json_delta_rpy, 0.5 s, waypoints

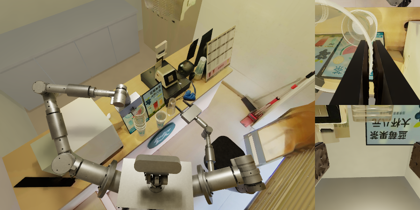R 577 -172 238, 71 70 1, -70 71 1, 78. L 370 167 433, 8 -7 -99, -68 72 -11, 3. Camera -117 7 1362, 51 1 -86, 5 -100 2

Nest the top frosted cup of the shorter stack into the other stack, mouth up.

{"right": {"position": {"x": 0.0, "y": -0.1, "z": -0.1}}, "left": {"position": {"x": -0.4, "y": 0.2, "z": -81.4}, "rotation": {"roll": -0.1, "pitch": 0.2, "yaw": 0.0}, "grip": 0.02}}
